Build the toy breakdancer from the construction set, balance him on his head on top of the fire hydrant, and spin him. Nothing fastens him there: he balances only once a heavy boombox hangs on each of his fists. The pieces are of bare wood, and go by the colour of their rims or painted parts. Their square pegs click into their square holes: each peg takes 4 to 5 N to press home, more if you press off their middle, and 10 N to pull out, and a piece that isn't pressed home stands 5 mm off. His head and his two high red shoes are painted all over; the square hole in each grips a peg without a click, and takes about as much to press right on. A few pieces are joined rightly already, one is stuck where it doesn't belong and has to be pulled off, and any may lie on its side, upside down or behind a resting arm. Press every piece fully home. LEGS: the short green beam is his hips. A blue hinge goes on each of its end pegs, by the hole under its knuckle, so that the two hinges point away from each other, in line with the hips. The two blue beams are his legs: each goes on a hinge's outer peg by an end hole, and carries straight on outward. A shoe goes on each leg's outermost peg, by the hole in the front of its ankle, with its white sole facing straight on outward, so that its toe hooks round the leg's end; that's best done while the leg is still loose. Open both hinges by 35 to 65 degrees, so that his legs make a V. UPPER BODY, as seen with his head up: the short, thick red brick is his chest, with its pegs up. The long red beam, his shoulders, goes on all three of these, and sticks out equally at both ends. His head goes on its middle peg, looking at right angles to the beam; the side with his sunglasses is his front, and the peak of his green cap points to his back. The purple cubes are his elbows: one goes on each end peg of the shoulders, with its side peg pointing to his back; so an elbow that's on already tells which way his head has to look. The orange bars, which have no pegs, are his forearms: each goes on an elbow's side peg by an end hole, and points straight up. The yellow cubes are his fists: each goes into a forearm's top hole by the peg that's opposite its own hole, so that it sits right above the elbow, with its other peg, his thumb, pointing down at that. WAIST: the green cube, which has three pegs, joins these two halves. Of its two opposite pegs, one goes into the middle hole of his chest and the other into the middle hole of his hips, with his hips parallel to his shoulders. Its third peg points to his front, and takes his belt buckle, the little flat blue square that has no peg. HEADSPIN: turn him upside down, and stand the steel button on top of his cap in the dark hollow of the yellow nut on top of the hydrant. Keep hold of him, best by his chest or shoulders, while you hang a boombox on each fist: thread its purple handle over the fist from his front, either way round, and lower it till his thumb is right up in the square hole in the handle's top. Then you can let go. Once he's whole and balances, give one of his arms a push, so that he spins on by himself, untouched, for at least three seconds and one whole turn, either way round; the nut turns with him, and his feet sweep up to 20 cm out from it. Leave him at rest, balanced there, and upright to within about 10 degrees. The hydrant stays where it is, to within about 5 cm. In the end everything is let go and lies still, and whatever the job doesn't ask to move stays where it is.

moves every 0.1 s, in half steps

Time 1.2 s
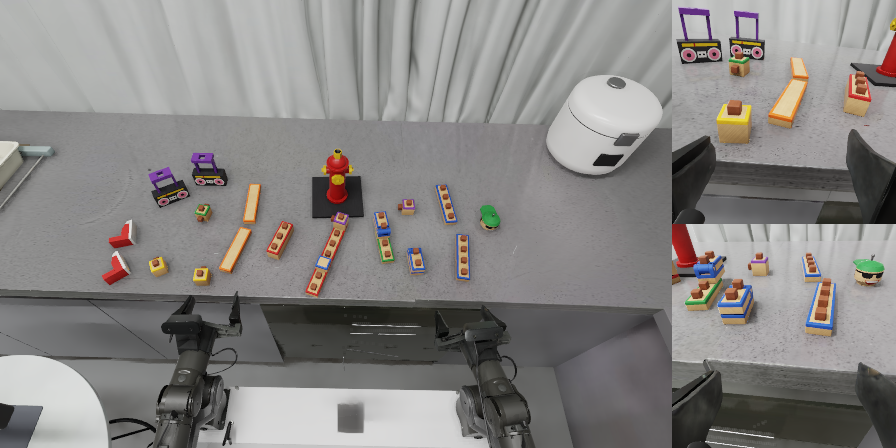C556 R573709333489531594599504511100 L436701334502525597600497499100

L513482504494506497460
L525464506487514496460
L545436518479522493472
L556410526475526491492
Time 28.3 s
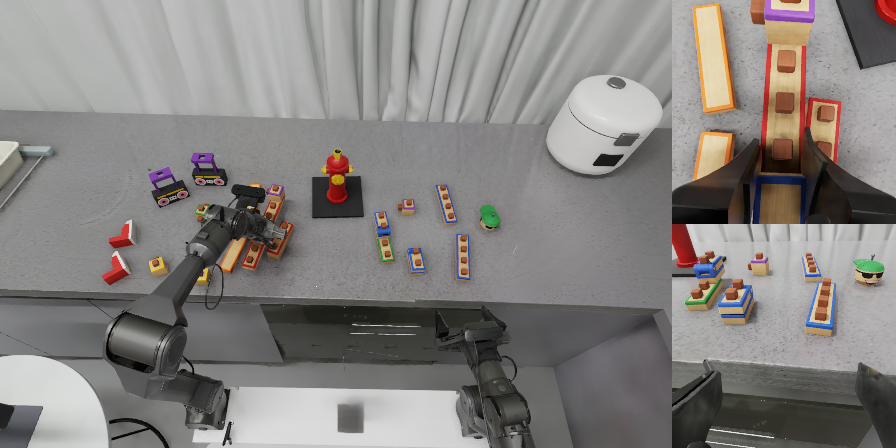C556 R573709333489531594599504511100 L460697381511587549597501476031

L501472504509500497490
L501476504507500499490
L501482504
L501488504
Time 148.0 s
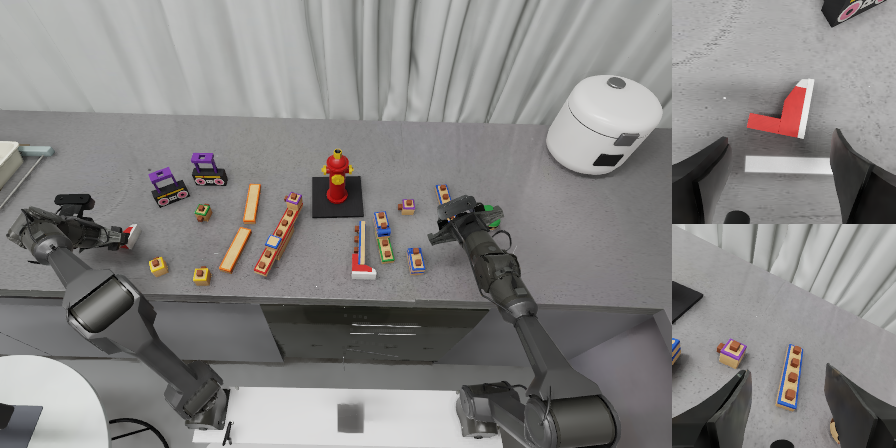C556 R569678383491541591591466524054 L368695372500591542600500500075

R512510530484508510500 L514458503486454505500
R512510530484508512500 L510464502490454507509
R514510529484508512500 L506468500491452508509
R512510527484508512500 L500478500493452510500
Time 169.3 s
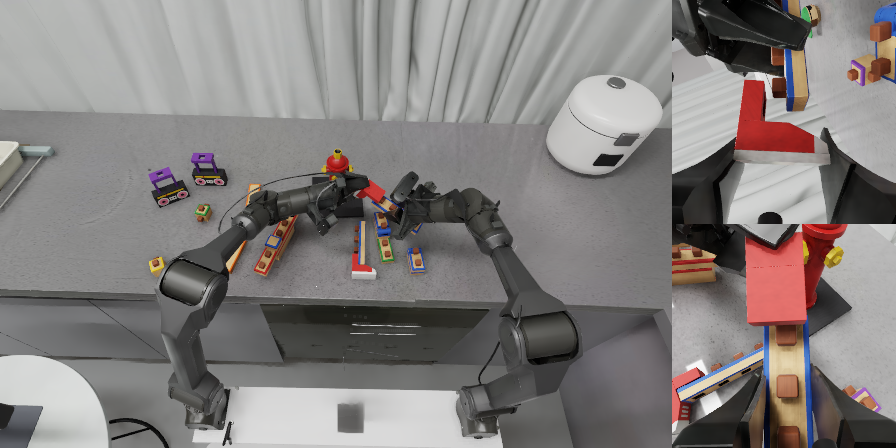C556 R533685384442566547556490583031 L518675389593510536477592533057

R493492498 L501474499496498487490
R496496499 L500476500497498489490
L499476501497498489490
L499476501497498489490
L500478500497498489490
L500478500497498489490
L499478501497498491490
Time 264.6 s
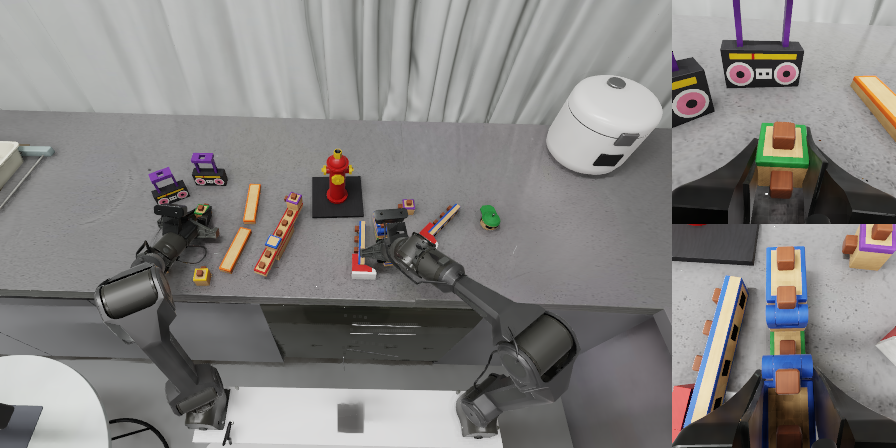C556 R535708372491583555599503512031 L415708399518541590598498481031

R503492477
R503492480
R503492483
R502492487
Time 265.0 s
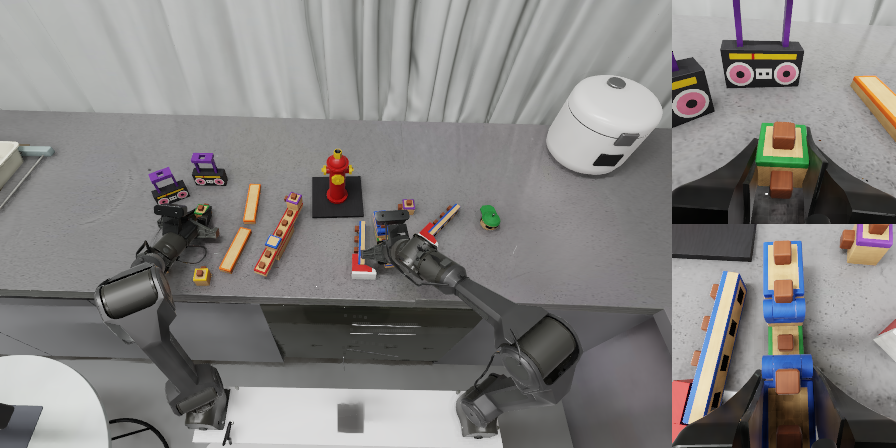C556 R535708370491583555599503511031 L415708399518541590598498481031

R500492489
R502492490
R502492490
R502492490
R500492489
R500492489
R500492492
R502492493
R502492493
R500492494
R500492494
R499490496
R499490496
R499490496
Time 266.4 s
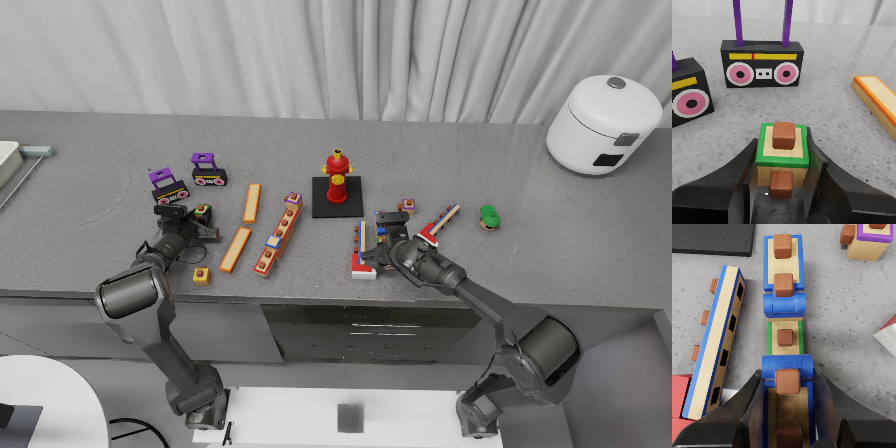C556 R535708369492583555599503511031 L415708399518541590598498481031

R499490496
R499490496
R499490496
R500494497
hold
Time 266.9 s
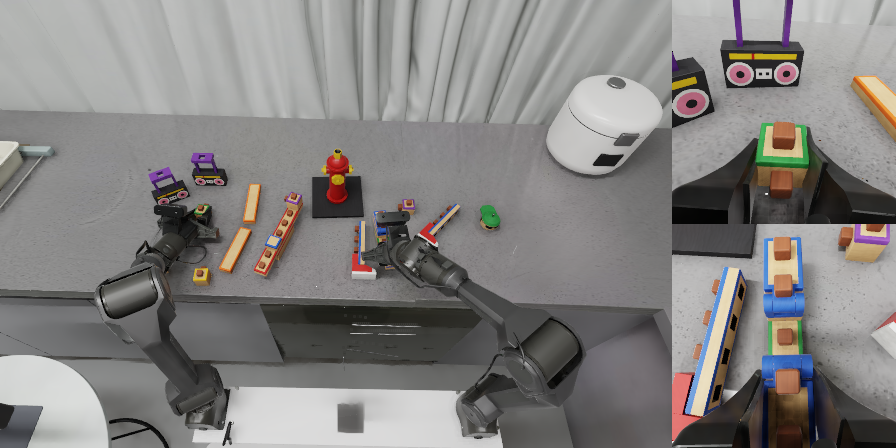C556 R535707369491583555599503511031 L415708399518541590598498481031

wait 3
R497500500499500501490
R496504501
R496506501497500500490
R496508501
R496512501496500499490
R496514501
R496512501
R496510501
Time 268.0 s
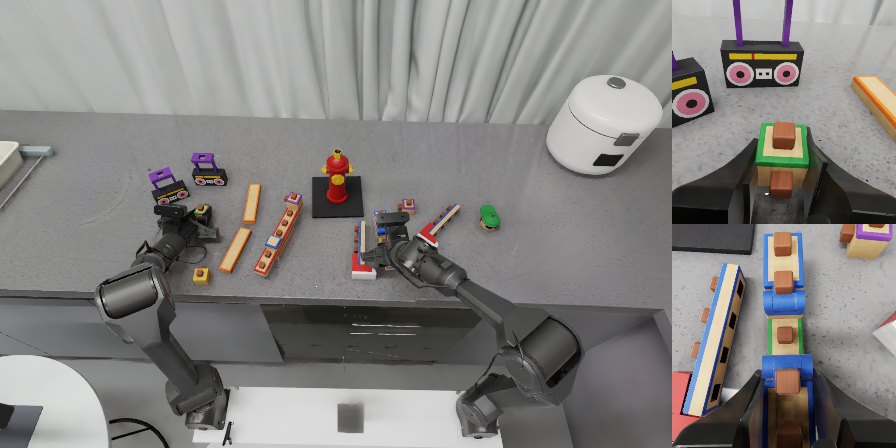C556 R535708369492584554599502511031 L415708399518541590598498481031

R496508501
R496508501
R496508501
R496506501
R496506501
R497506503
R499506501
R497506500
R497506500
R497506500
R499506501
R499506501
R497506500
R497506500
R497506500
R497506500
R497506500
R497506500
R497506500
R499504499
R500502500
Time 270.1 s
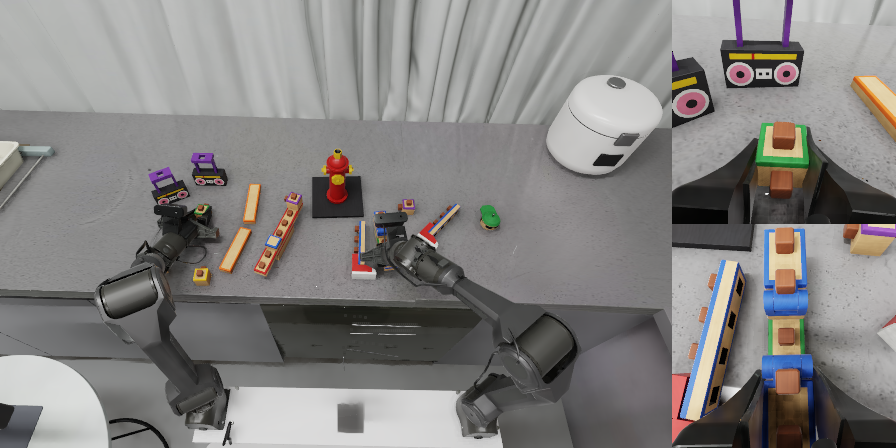C556 R535709369492584553599502511031 L415708399518541590598498481031

hold
R500496500
R504520493493500496490
R510544487486502491490
R510542487487502493490
R515552480483502491490
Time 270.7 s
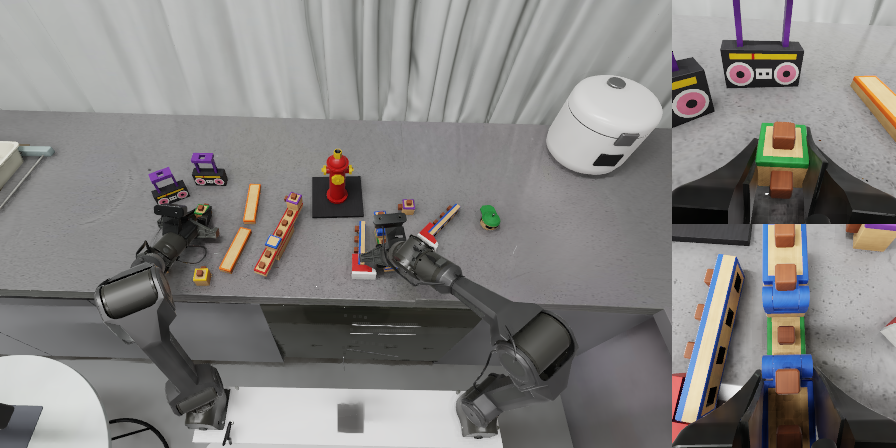C556 R535711369493585552599501511031 L415708399518541590598498481031

R517562475480504488490
R519566473478504488490
R522574471476504487490
R525580468475504485490
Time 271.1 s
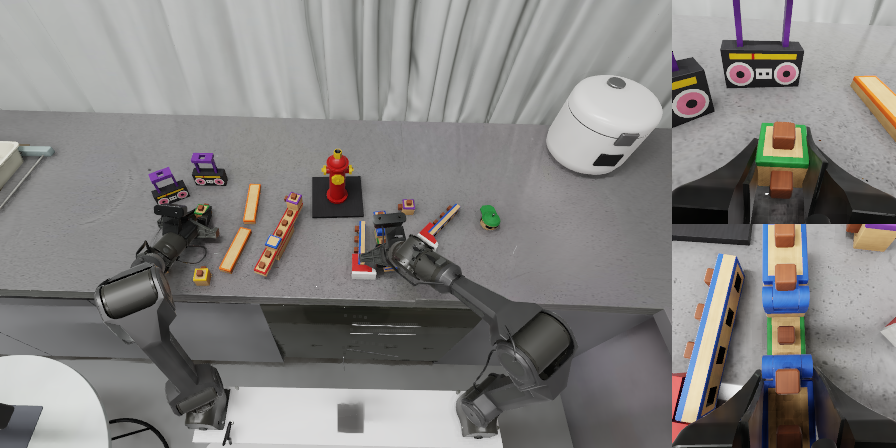C556 R535711369493585552599501511031 L415708399518541590598498481031

R528584465473504484490
R528584462473504484490
R528582462473504484490
R528582462473504484490
R529586461473506484490
R530592460471506484490
R532598458469506482490
R533602454468506481490
R533600454468506481490
R533600457468506481490
R533600457468506481490
R533600454468506481490
R533600454468506481490
R533600457468506481490
R532600455468506481490
R532600455468506481490
R523568469479504487490
R514534483489502494490
R506508494497500497490
R499486504504498501490
R497494503
R499496501
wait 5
R500472503 L501478499
R500446503 L501458499
R511434492494506511490 L526430492503506500490
R524432479488512522490 L547408485508514500490
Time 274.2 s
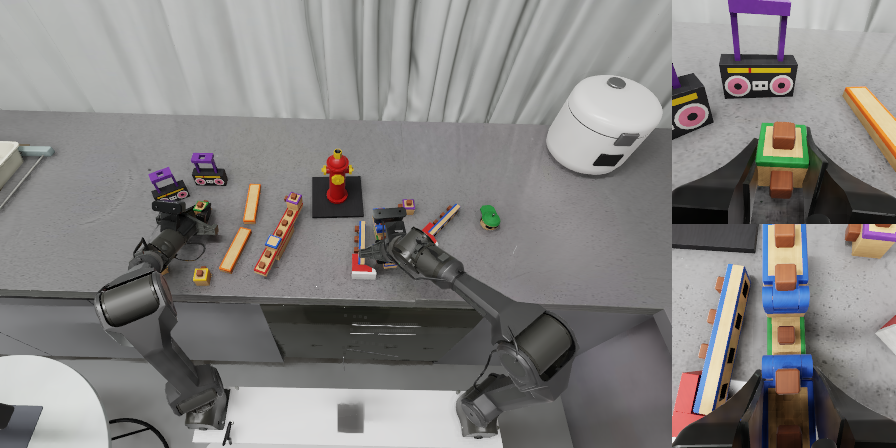C556 R535705369492587549599504510031 L416702398520540589598497479031

R529438469484514532490 L571408476513520499490
R525442465482514536490 L593416469517528497490
R512442463485510539490 L604428461517532495490
R502438465488508542490 L607440452514532495490
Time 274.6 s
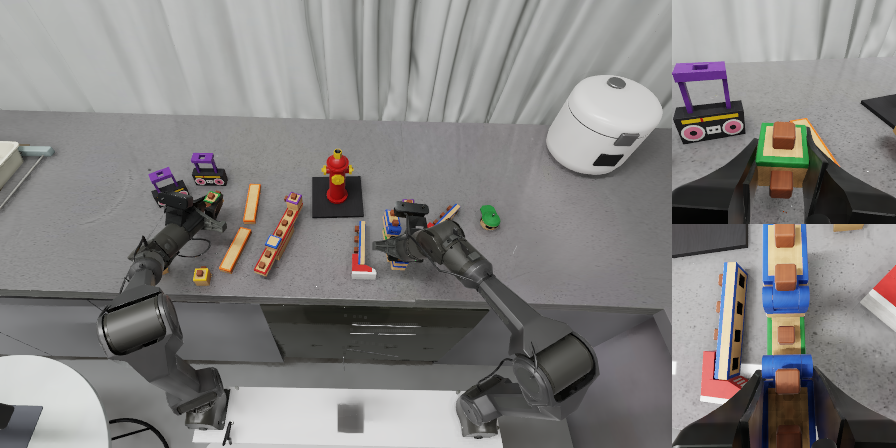C556 R538698363479589540597522501031 L430688393534531589593499464031

R494432467492506547490 L610450450511532495490
R486428469495504549490 L610456447510534493490
R474426470498500549490 L613464447509536492490
R465430470499496551490 L613472447506536492490
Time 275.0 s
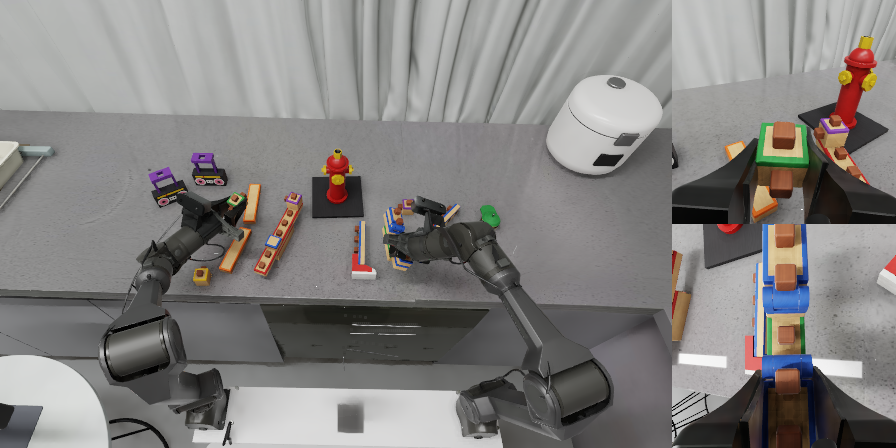C556 R537688358459583538589545498031 L448679384553523582584500446031

R455438468499492551490 L613478447503536492490
R448446469498490552490 L611484445502536493490
R441454468495490552490 L609488443499538493490
R435458471493490554490 L606490440499538493490
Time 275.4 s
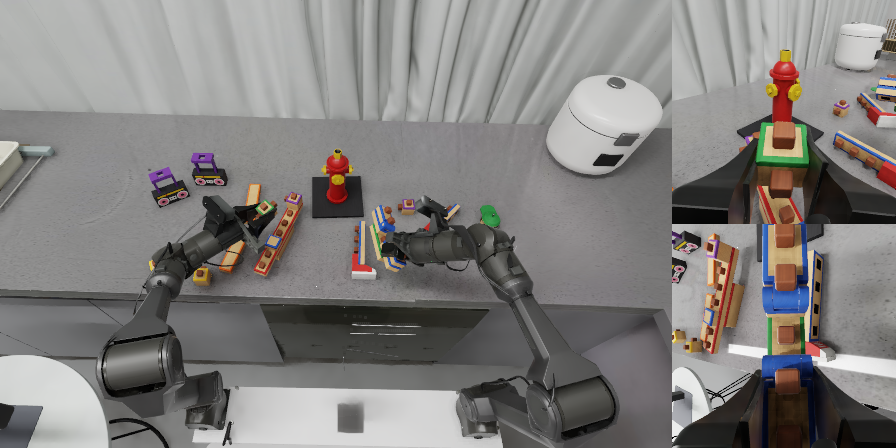C556 R530681354439572535576564501031 L467674375571519568569501427031

R435456473493490554490 L602490433497538491490
R437454478493492556490 L597492428497538491490
R444446485495494558490 L592492422496538493490
R449440491497498561490 L588494418496538493490
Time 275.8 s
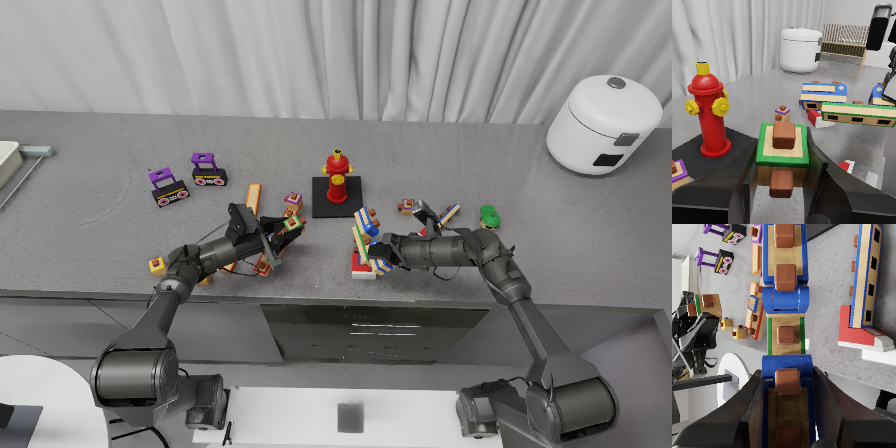C556 R521677350423556530559581502031 L483671362586516548549501413031

R460438496500502555490 L573494429496534493490
R467440501499502551490 L563496442493528493490
R476444501499502542490 L549498470494520494490
R482450501498502538490 L543496492494514494490
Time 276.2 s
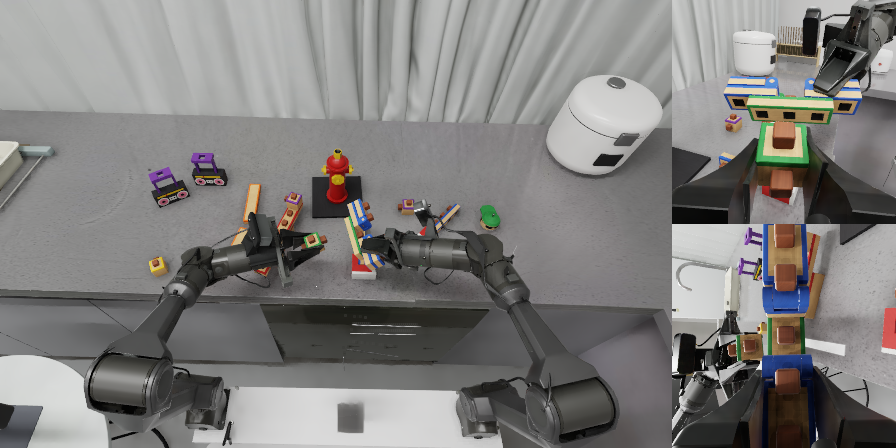C556 R517672351414541532543590502031 L493669351594514531532501405031

R486456500498502532490 L534496509496510496490
R487460498498500530490 L529500519494506497490
R487464496497498525490 L521504522493502498490
R489466494497498523490 L514506523492498497490
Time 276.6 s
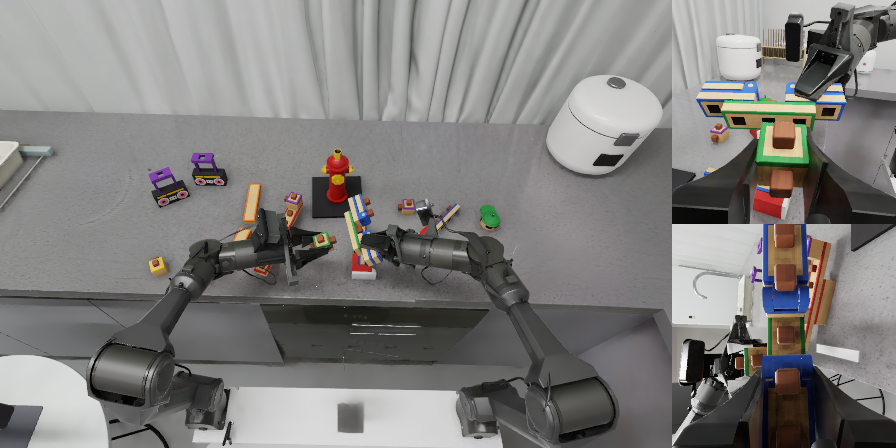C556 R517670353413535535538592502031 L497667351596514525525502403031

R490468493497498520490 L507508521492496497490
R490470493497498520490 L504510521492494497490
R490470490497496520490 L504510521492494497490
R490470490498496518490 L504510521492494497490
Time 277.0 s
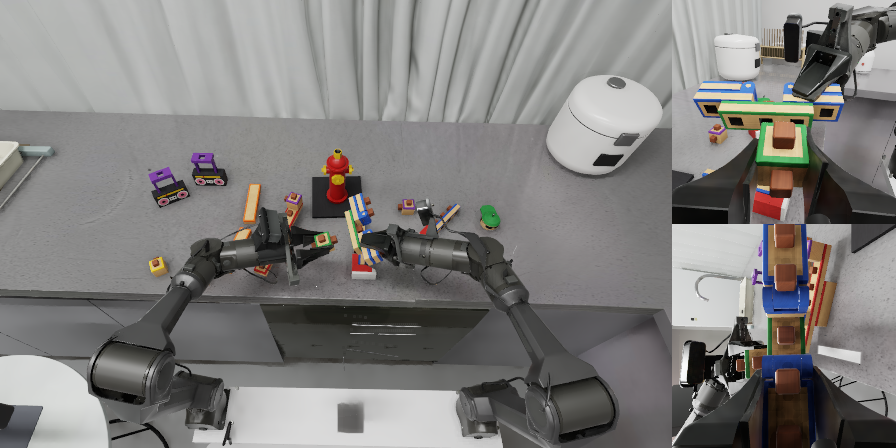C556 R517670353413535535537593502031 L497667351596514525525502403031

R490470490498496518490 L502510520492494497490
R490470490497496517490 L502510520492494497490
R490468490495496518490 L501510521492494497490
R490468490495496518490 L501510521493494496490
R489468488495496518490 L502508520493494496490
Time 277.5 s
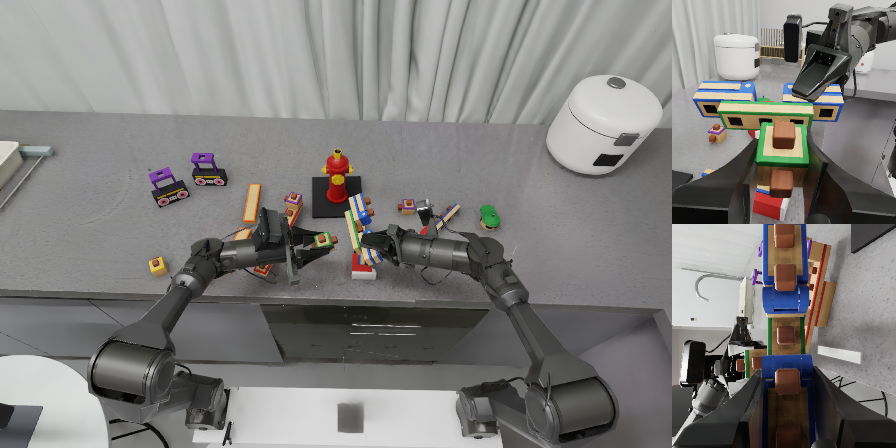C556 R517670353413535536537593501031 L498667351596514524524502403031

R489468488497496520490 L501508521493494498490
R490468490498496518490 L501508521492492497490
R489468488497496517490 L501508521492492497490
R490468490497496517490 L501510521493492496490
R489468488497496517490 L501510521493492496490
R489468488498494518490 L501510521493492498490
R489468488498494518490 L501510521492492497490
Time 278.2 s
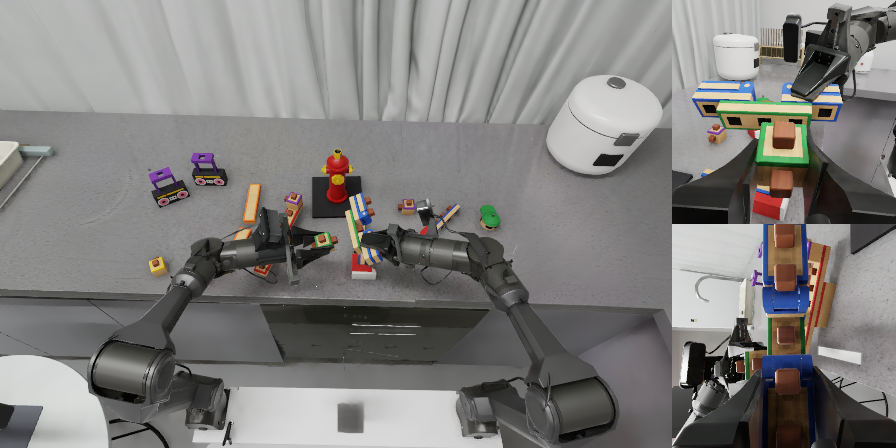C556 R517670353413534536537593501031 L498667351596514524524502403031

R489468488497494517490 L501510521492492497490
R489468488495494518490 L501510521493492496490
R488468487495494518490 L501510521493492496490
R489468488497494517490 L501510521492492497490
R489468488495494518490 L501510521492492497490
R488468487497494520490 L501510521492492497490
R488468487495494518490 L501510521492492497490
R489468488497494517490 L501510521493492496490
R489468488495494518490 L501508521493492496490
R488468487495494518490 L501510521492492497490
R488468487497494517490 L501510521492492497490
R488468487497494517490 L501510521492492497490
R488468487495494518490 L501510521493492496490
R488468487495494518490 L501510521493492496490
R488468487497494517490 L501510521492492497490
R489468488497494517490 L501510521492492497490
R489468488498494518490 L501510521492492497490
R488468487498494518490 L501510521492492497490
R489468488497494517490 L501508521493492496490
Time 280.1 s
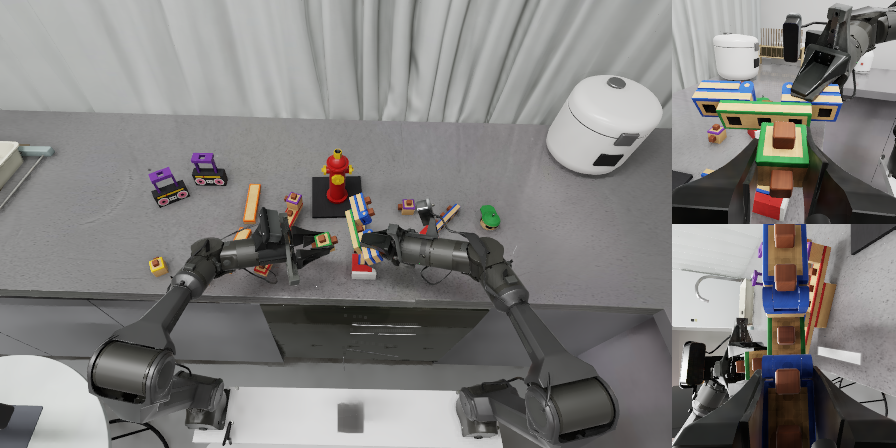C556 R517670353413534536537593502031 L498667351596514524524502403031

R489468488495494518490 L501508521494492497490
R488468487495494518490 L501510521493492498490
R488468487495494518490 L501510521492492497490
R488468487495494518490 L501510521492492497490
R489468488497494517490 L501508521493492496490
R488468487497494517490 L501510521493492496490
R489470488497496517490 L501510521492492497490
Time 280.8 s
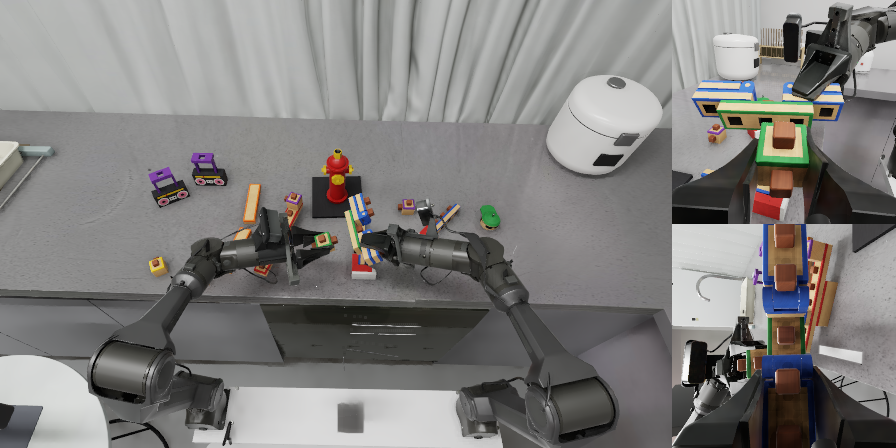C556 R517670353413534535537593501031 L498667351596514524524502403031

R490472490497496517490 L501510521492492497490
R490472490498496516490 L501510521492492497490
R490474490498496516490 L501510521493492496490
R490474490497496514490 L501510521493492496490
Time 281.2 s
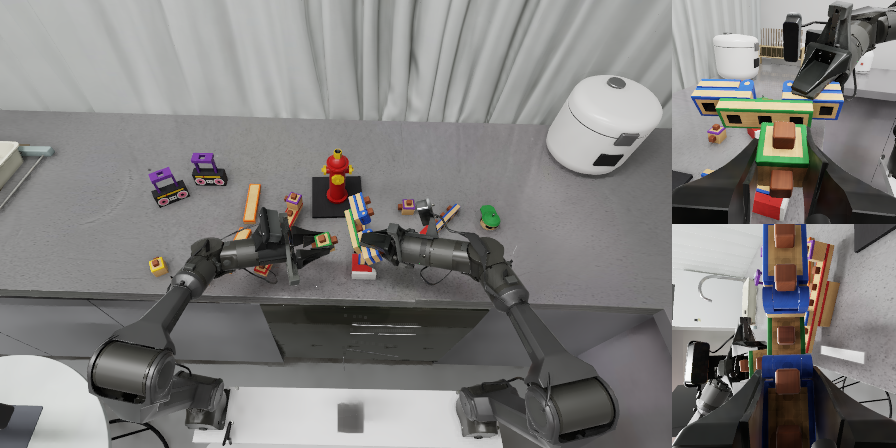C556 R517669353413533536536593501031 L498667351596514524524502403031

R492474489497496514490 L501510521492492497490
R492474489497496514490 L501510521492492497490
R492476489498496513490 L501510521492492497490
R490476490498496513490 L501510521492492497490
R490476490498496513490 L501510521492492497490
R492476491498496513490 L501508521493492496490
R492476491498496513490 L501508521494492497490
R490476490497496514490 L501510521493492498490
R490476490498496513490 L508514528492494494490
R492476491498496513490 L515520536490494490490
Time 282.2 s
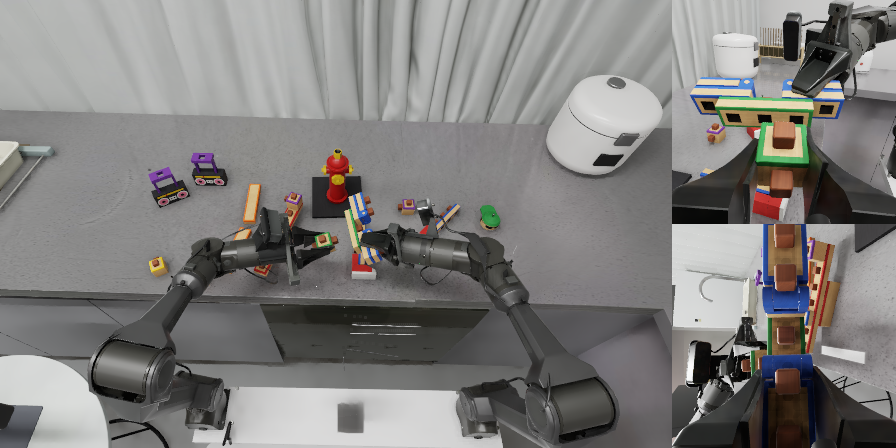C556 R517669353413533536536593501031 L498668351596514524524501403031

R492476491498496513490 L518522541490494487490
R490476490498496513490 L516518540493494487490
R490476490498496513490 L514514534495494489490
R492476491497496514490 L511508526496494490490
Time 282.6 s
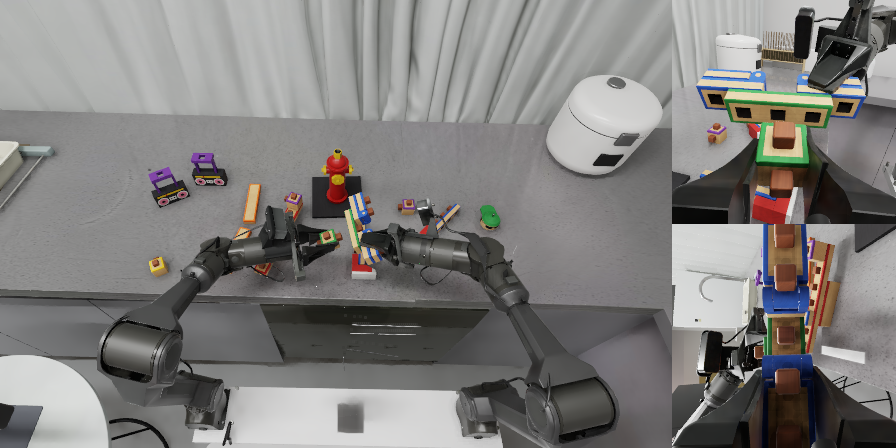C556 R517669353413533536536593501031 L500671355596511524525498403031

R492476491498496513490 L511506523496496490490
R490476490498496513490 L512508521496496490490
R490476490498496513490 L511508520496498490490
R492476491498496513490 L511506517496498490490
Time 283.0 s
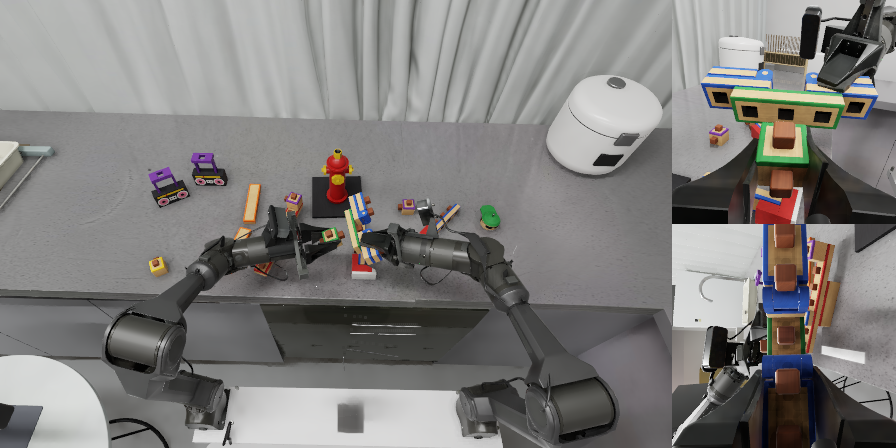C556 R517669353413533536536593501031 L501672357596509525526497403031

R490476490498494513490 L510504516496498490490
R490476490498494513490 L510500513496500490490
R490476490498496513490 L508498509497500491490
R490476490498496513490 L507494504497500491490
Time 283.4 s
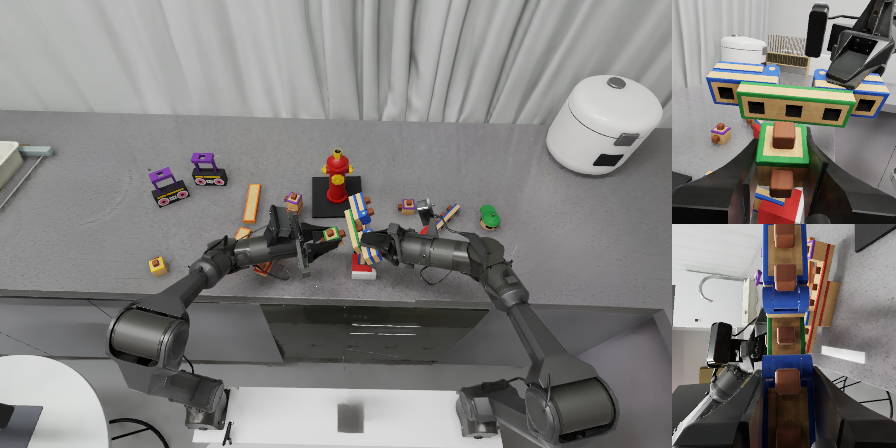C556 R517669353413533536536593501031 L502673358596508526526496404031

R492476491498496513490 L506492503499500493490
R492476491498496513490 L506494503499500493490
R490476490498496513490 L506494503499500493490
R490476490498494513490 L506494503499500493490
R492476491498496513490 L504494504499500493490
R492476491498496513490 L504494504499500493490
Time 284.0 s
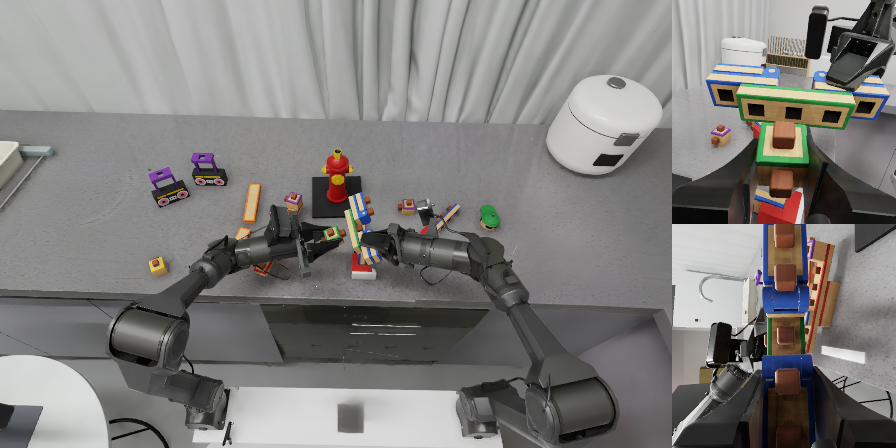C556 R517669353413533536536593501031 L502673358596508526527496404031

R490476490498496513490 L504496501499500493490
R490476490498496513490 L504496501497502494490
R492476491498496513490 L504498501497502494490
R492476491498496513490 L503498500497502494490
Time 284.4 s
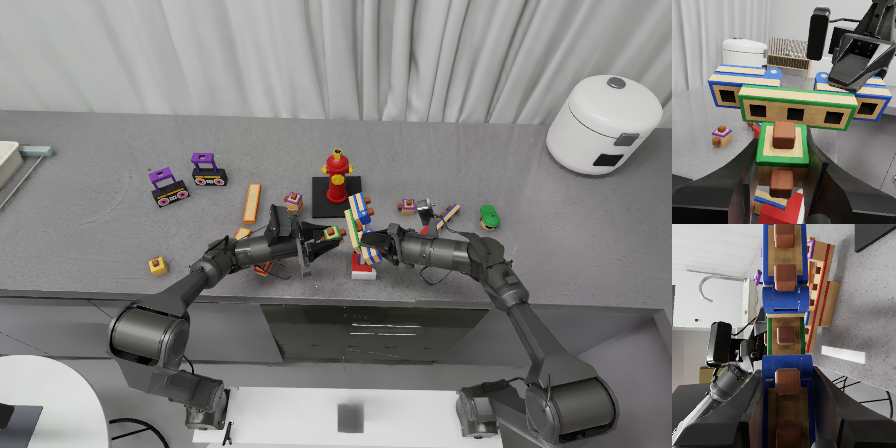C556 R517669353413533536536593501031 L502673359596507527527496404031

R492476491498496513490 L504496499
R492476491498496513490 L504496499
R490476490498496513490 L504496499
R493478490498496513490 L504496499
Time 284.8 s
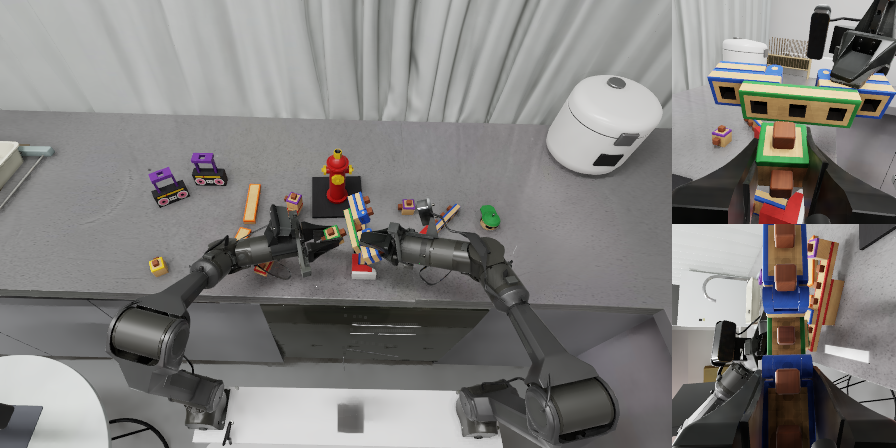C556 R516668353412531535533594500031 L502673359596507527527496404031

R496484493500496508490 L504496499
R497488494501496507490 L504496499
R497490494500498506490 L503496497
R496490496500498506490 L501494496
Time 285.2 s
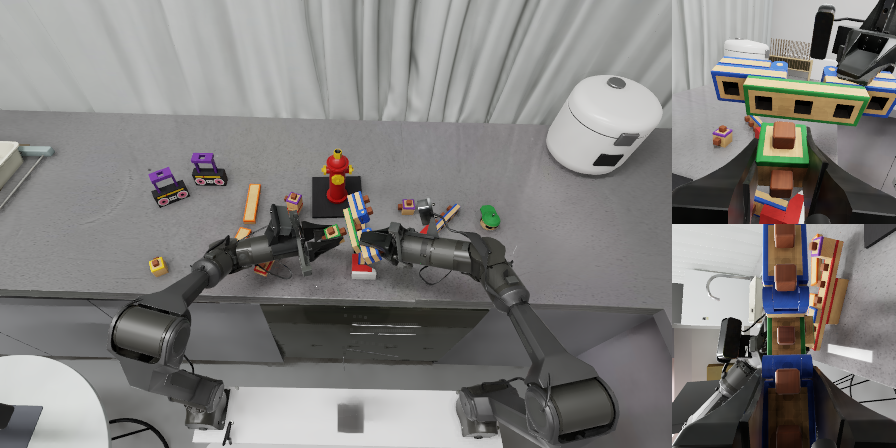C556 R516667352411530535532595501031 L502673359596507527528495404031

R496490496500498506490 L503494494
R496490496500498506490 L502494493
R496490496500498506490 L502494493
R496490496 L502494493
R496492496 L504486487501506499490
R497494494 L506480483503508500490
